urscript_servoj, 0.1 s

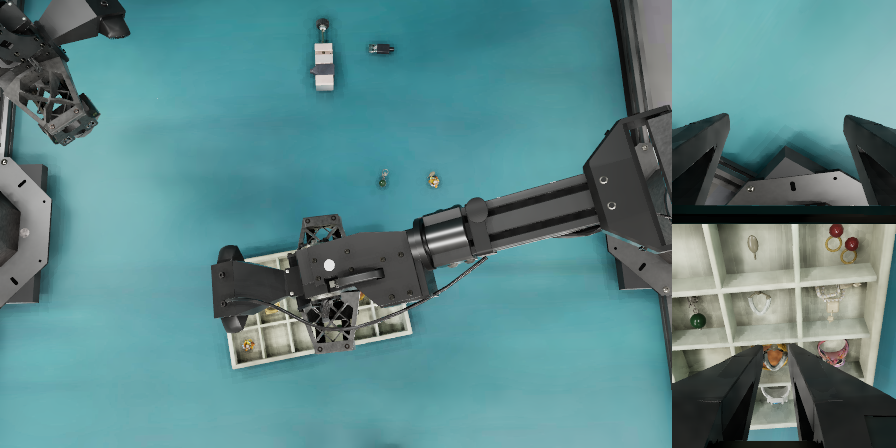R joints 10 31 -7 0 69 6, -85 -5 51, 1 -5 -100, 100 8 1, 12. L joints 43 -22 49 0 64 7, 139 314 109, -1 1 -100, -81 -59 0, 63. Camera -152 -8 794, 20 0 -98, -2 -100 0
servoj([0.1705, 0.5404, -0.1239, -0.0041, 1.2006, 0.1098]) # right
rq_move(206) # right
servoj([0.7426, -0.3868, 0.8523, -0.0013, 1.1191, 0.1180]) # left
rq_move(2) # left

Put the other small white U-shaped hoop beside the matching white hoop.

servoj([0.1907, 0.5602, -0.1866, -0.0022, 1.2170, 0.0577]) # right
rq_move(255) # right
rq_move(1) # left
